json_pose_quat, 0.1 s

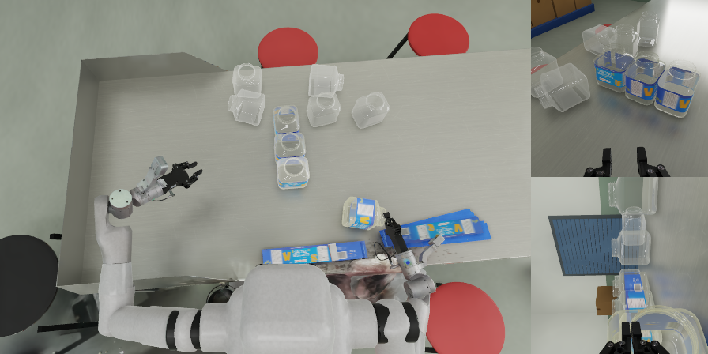R 311 -386 101, 96 27 0, 0 0 -100, 2. L 468 269 226, 54 -75 -37, -81 -58 0, 27. Camera 80 37 1279, 32 0 -95, -4 -100 -1
{"right": {"position": [0.311, -0.386, 0.101], "rotation": [0.564, -0.564, 0.425, -0.428], "gripper": 0.002}, "left": {"position": [0.468, 0.269, 0.226], "rotation": [0.256, 0.737, -0.379, 0.497], "gripper": 0.027}}

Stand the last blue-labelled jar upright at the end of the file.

{"right": {"position": [0.310, -0.385, 0.140], "rotation": [0.563, -0.585, 0.397, -0.428], "gripper": 0.000}, "left": {"rotation": [0.256, 0.737, -0.380, 0.497], "gripper": 0.028}}
